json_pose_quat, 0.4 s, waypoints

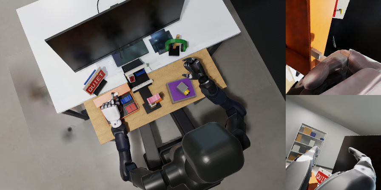R 407 -160 368, 22 86 46, 85 -40 33, 59, tips 17 81 174, 18 154 187, 0 92 117, -19 97 120, -36 104 117. L 468 200 201, 88 -47 -9, 22 23 95, 42, tips -4 88 165, -3 148 176, 10 97 113, 24 100 112, 41 104 109. Camera 177 167 1456, 18 -8 -98, -44 -90 0
{"right": {"position": [0.407, -0.160, 0.368], "rotation": [0.384, -0.342, -0.389, -0.765], "gripper": 0.059, "thumb": [0.017, 0.081, 0.174], "index": [0.018, 0.154, 0.187], "middle": [0.000, 0.092, 0.117], "ring": [-0.019, 0.097, 0.120], "little": [-0.036, 0.104, 0.117]}, "left": {"position": [0.468, 0.200, 0.201], "rotation": [0.627, 0.566, 0.472, 0.253], "gripper": 0.042, "thumb": [-0.004, 0.088, 0.165], "index": [-0.003, 0.148, 0.176], "middle": [0.010, 0.097, 0.113], "ring": [0.024, 0.100, 0.112], "little": [0.041, 0.104, 0.109]}}

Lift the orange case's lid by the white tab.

{"right": {"position": [0.383, -0.137, 0.366], "rotation": [0.312, -0.317, -0.518, -0.731], "gripper": 0.067, "thumb": [0.017, 0.082, 0.174], "index": [0.017, 0.153, 0.187]}, "left": {"position": [0.511, 0.201, 0.209], "rotation": [0.633, 0.560, 0.467, 0.259], "gripper": 0.040}}
